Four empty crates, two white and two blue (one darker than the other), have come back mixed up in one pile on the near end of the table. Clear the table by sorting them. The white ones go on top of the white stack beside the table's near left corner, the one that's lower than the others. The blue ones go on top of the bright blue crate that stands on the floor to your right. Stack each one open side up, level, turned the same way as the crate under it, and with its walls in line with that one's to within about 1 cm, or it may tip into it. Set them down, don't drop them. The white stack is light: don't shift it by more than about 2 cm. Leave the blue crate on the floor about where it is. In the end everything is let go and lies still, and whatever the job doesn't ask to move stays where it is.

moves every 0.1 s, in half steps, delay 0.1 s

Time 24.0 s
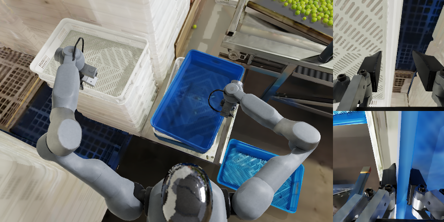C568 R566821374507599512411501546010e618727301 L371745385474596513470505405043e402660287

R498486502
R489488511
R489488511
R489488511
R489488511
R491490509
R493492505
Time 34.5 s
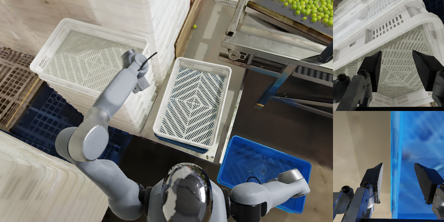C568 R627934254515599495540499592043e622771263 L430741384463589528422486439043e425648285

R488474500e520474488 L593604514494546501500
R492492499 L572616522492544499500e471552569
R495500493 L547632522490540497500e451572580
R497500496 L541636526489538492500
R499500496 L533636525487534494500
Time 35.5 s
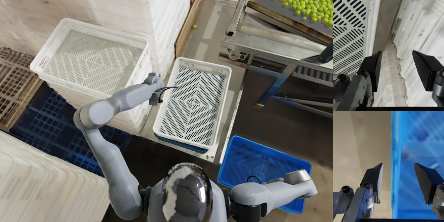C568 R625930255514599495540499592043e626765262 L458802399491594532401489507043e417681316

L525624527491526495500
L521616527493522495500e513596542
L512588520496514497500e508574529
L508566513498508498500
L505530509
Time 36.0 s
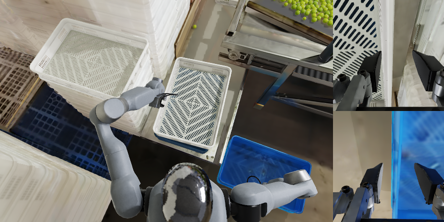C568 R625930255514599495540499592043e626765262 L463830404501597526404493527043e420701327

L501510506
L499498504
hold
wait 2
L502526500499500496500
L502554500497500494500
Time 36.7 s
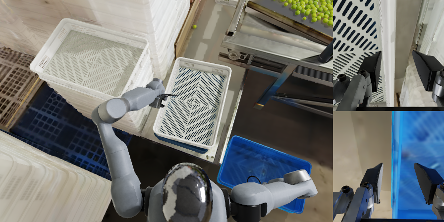C568 R625930255514599495540499592043e626765262 L464833405502596526404494528043e421705328

L498576498497498494500
L498580500499498494500
L498570500
L496560499499500496500
L497532504
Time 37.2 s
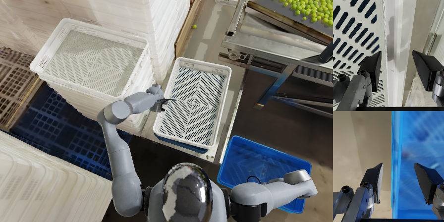C568 R625930255514599495540499592043e626765262 L465850404507597524404500528043e422716330

L495510505
L497498504
hold
hold
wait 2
L500500500500500500460
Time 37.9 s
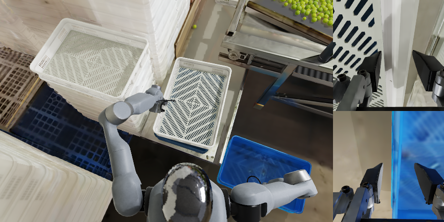C568 R625930255514599495540499592043e626765262 L464853405508597524404501528043e422719330

L500500500500500500460
L500500500500500500467
L500500500500500500487
L500500500500500500490
L500500500500500500489
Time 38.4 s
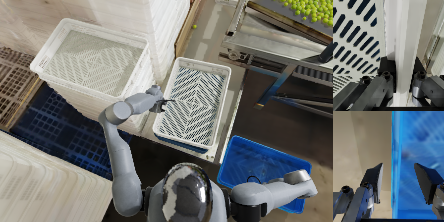C568 R625930255514599495540499592043e626765262 L464853405508597524404501528011e422718330

L500500500500500500489
L500486498
L501474496
L506454487
L511440479
L518428470
L523426463
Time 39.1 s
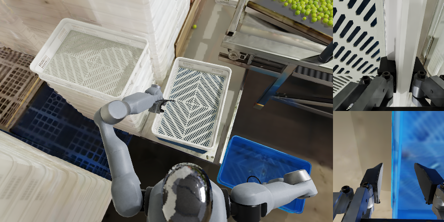C568 R625930255514599495540499592043e626765262 L464845400506597524404499528011e419712329

L525438463501500494490
L524448469501498494490
L516470484
L512484500
L507492505
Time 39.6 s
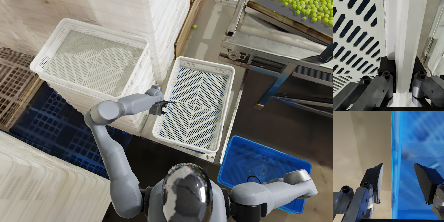C568 R625930255514599495540499592043e626765262 L467834393508597523404501528011e414702325

L505490507
L507490507
L507490509
L505492507
L503496504
L501498504
hold
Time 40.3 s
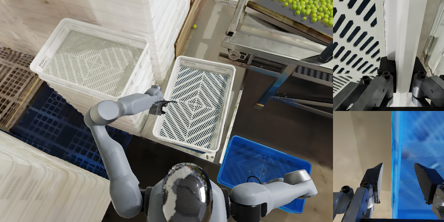C568 R625930255514599495540499592043e626765262 L467833393508597524404502527011e414702325

hold
hold
hold
L504488488
L507476479
L512460467
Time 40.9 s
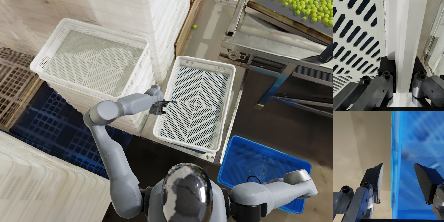C568 R625930255514599495540499592043e626765262 L468832392509597524404502527011e414700324

L513450461500498500490
L519438450500494500490
L521428444502492500490
L528416437500492500490
L531408435500490500490
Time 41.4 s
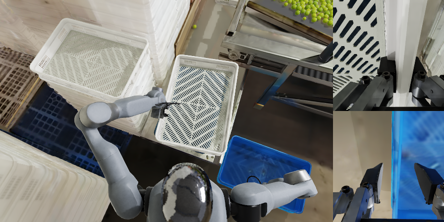C568 R625930255514599495540499592043e626765262 L472817381507597525402502521011e410689318

L532402440502486500490
L532398444502482500490
L535398450502480500490
L536396454502480502490e504456466
L536396458502476502490e506462471
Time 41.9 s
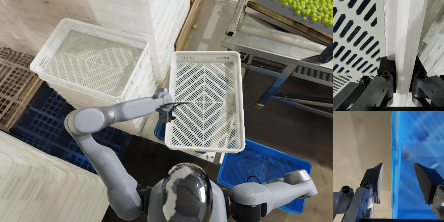C568 R625930255514599495540499592043e626765262 L480791367503597526400502504011e411673308

L540396459502474500490
L539394463502472500490
L541394465502470500490
L539396467504466503490e534462474
L538394469506464503490e536462474
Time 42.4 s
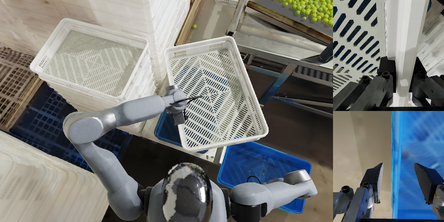C568 R625930255514599495540499592043e626765262 L490766355496597524403502477011e417661300

L537400463504464501490
L534404460504462501490
L524418457504460501490
L516428454504462501490
L499442447502462500490
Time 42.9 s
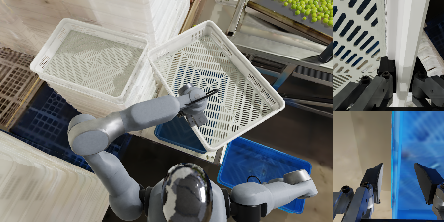C568 R625930255514599495540499592043e626765262 L498743341487597522416501445012e427651291

L489452444502460500490e521460432
L471466446502460500490e511460421
L454472448504462503490
L423484456504460503490
L402494463502462502490
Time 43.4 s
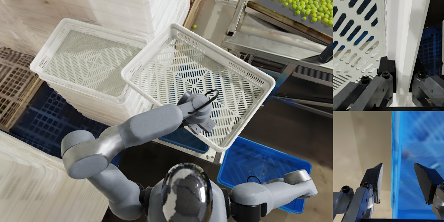C568 R625930255514599495540499592043e626765262 L493734326481597517441502419012e428643275

L383500485500468502490e445496428
L377502500500474502490e447500430
L376500522502480502490
L379502530502484502490
L382502537500488502490
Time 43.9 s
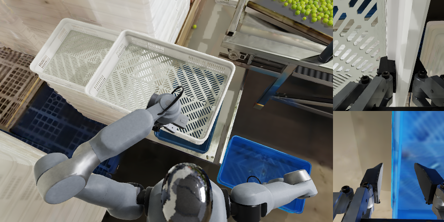C568 R625930255514599495540499592043e626765262 L464733324477596512462502408012e414644261

L386500541500490502490e464512469
L388498550500492500490e476508471
L387494558502492500490
L389492564502494500490
L391494562
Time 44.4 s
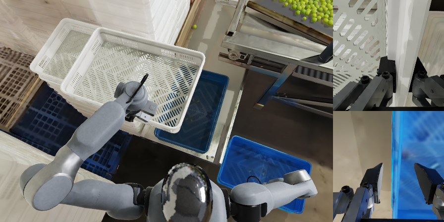C568 R625930255514599495540499592043e626765262 L437733336475596510468502405012e404648256

L393494564e495504505
L394492567e507498509
L394488571
L393488575
L394490573e503506539
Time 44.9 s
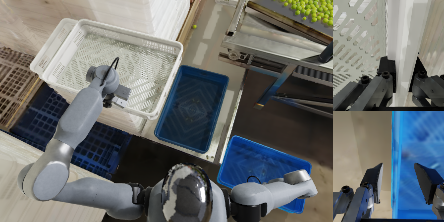C568 R625930255514599495540499592043e626765262 L412732352476596510468502405012e400651260

L394490573e513502542
L393488577
L393488577
L395490575502500502490
L398490573e518514565
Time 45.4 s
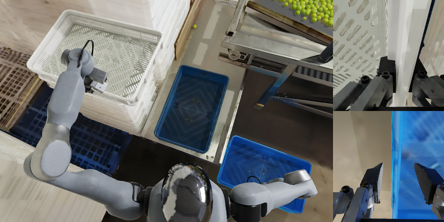C568 R625930255514599495540499592043e626765262 L388731370476597510467502406012e400655272

L408492567e526512566
L413490561
L429494551502500502490
L440500540
L458504529e512514534
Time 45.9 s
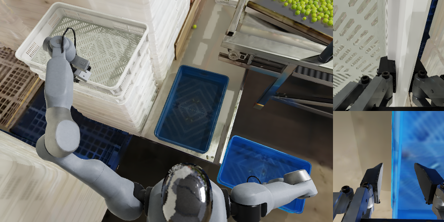C568 R625930255514599495540499592043e626765262 L369732384476597510466502406012e402660287

L469506518e515506524
L481500510
L489496505
L494494501
L496494501
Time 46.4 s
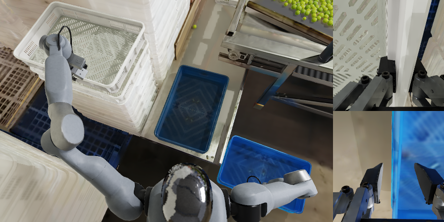C568 R625930255514599495540499592043e626765262 L364733387476597510467502406012e403663292

L496496501
L496496501
L496496499
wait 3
L500510502
L500520502
L502534502502498500490
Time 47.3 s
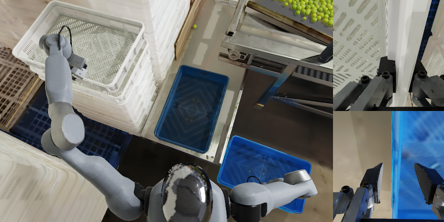C568 R625930255514599495540499592043e626765262 L364734388475596511466502406012e403663292

L502542500
L503540496
L502534498
L500528498
L501524496
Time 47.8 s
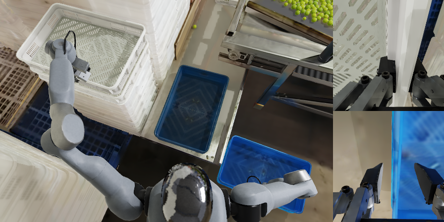C568 R625930255514599495540499592043e626765262 L364741389475596512467503406012e403663292

L499520496
L500520498
L501520496
L501520496
L499516496
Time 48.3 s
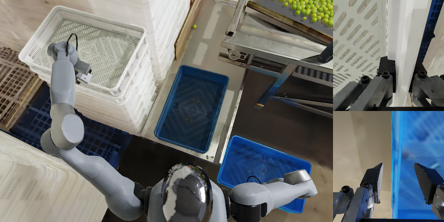C568 R625930255514599495540499592043e626765262 L364745389475596512467503406012e402664292

L498510498
L499508496
L501506496
L501506496
L499506496
L499506496
L501504496
L500504498
L500504498
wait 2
R491484521500494502500 L500502498500500498533
R482470542499488504500 L500502498500500500533
R470450575501478508500 L500502500500500500528
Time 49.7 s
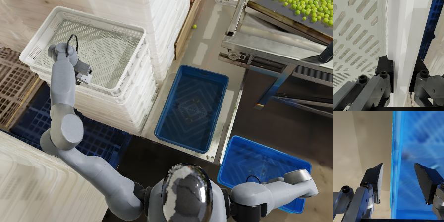C568 R624928256514599494537500593043e627763263 L364746389475596512467504406024e402664292

R460438590503472510500 L502502500498500500510
R454428601503470510500 L506482499
R450426604503468510500 L511464495
R447424608505466509500e520448505 L515442496
R450424606505466509500e516454500 L517432494
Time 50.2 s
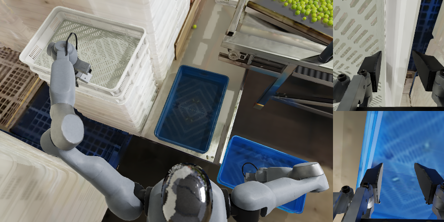C568 R614912279507600498510501600043e632750268 L365742388475596511468503405043e403663291

R447424608505468509500 L517426494
R448422616507466507500 L517426494
R447420610507464505500 L515438496
R448420602508464503500 L512448498
R448420602508464501500 L506472499
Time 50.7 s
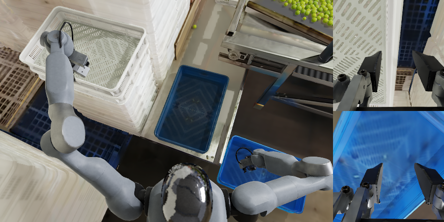C568 R602893305502600504478497597043e634740270 L370726386475596511468503405043e406659289

R448420602508462499500e500482512 L502488502e518490500
R446418604508462497500e496488516 Le518490500
R440418605508462497500
R439418609510460497500
R442418605511460495500
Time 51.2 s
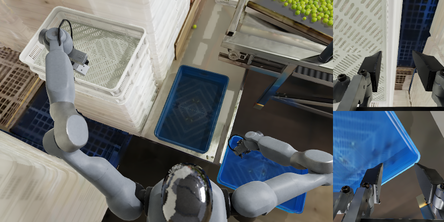C568 R590873329502599510446493584043e633735276 L370723386475596511468503405043e408658289

R444420606509462493500
R439422607509462493500
R441428611509462491500e470502557
R445434612508462489500e464504560
R438448617505464491500
